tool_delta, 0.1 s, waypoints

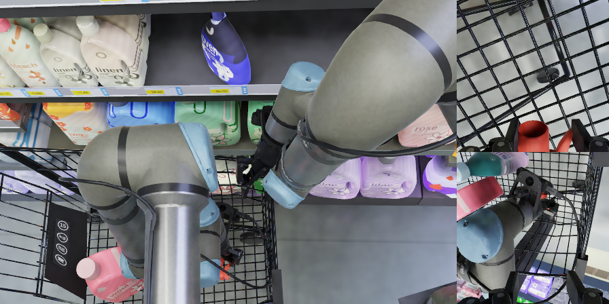R -56 1125 374, -35 83 -43, 93 38 -1, 50. L -169 1479 308, 6 99 -14, 93 -11 -35, 54. Camera 860, -10 92 39, 99 10 0

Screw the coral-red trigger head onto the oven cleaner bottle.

R500501523500500500501 L498519419472499456460
